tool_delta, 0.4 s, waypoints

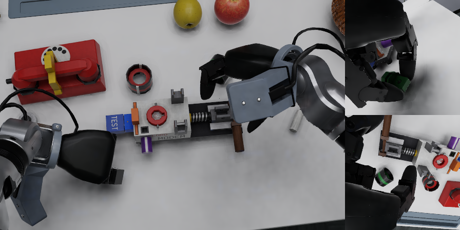R 87 637 238, -23 86 -46, -74 15 65, 77, tips -1 36 130, -3 125 125, -41 42 60. L -139 761 169, -1 98 19, -92 -9 39, 17, tips 7 -71 118, 3 -103 124, -40 -49 61. Camera 776, 0 94 34, 100 0 0

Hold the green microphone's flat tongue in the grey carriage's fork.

R511504497504505497467t501503500i501498500 L498498493500499500483t500500500i500500500m500500500
